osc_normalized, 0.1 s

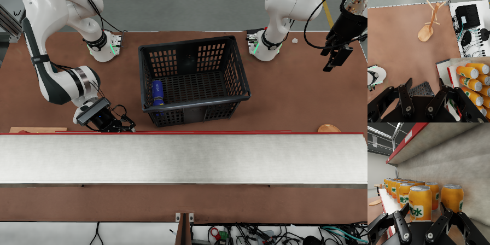R 695 -203 353, 71 70 -3, 70 -71 1, 88. L 429 488 483, 24 8 -97, 94 -28 21, 80. Camera 830 11 1019, -32 -1 -95, 0 100 -1

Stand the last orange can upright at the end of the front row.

[-0.078, -0.077, 0.039, 0.000, 0.000, 0.000, -0.99, 0.000, 0.000, 0.000, 0.000, 0.000, 0.000, -0.81]
